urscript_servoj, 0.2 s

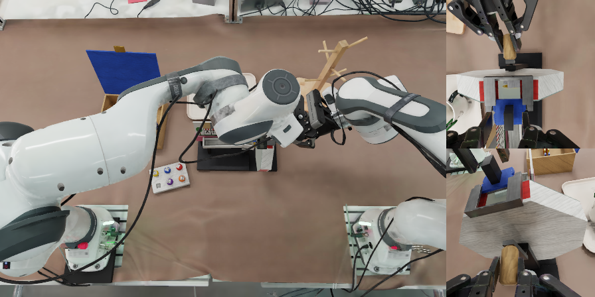R joints 0 -22 36 -157 79 129 -109, 282 -181 205, -12 67 -73, 98 -1 -17, 23. L joints -89 17 23 -98 1 118 24, 269 -70 291, 17 -1 -99, -99 2 -17, 38. Camera -43 27 1046, 32 1 -95, 0 -100 -1
servoj([-0.0035, -0.3784, 0.6300, -2.7412, 1.3720, 2.2522, -1.9028]) # right
rq_move(185) # right
servoj([-1.5528, 0.2903, 0.4100, -1.7134, 0.0124, 2.0553, 0.4212]) # left
rq_move(143) # left

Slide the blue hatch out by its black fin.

servoj([0.0022, -0.3980, 0.6280, -2.7483, 1.3720, 2.2429, -1.8880]) # right
rq_move(254) # right
servoj([-1.5654, 0.2476, 0.4126, -1.6918, 0.0293, 1.9825, 0.4087]) # left
rq_move(141) # left
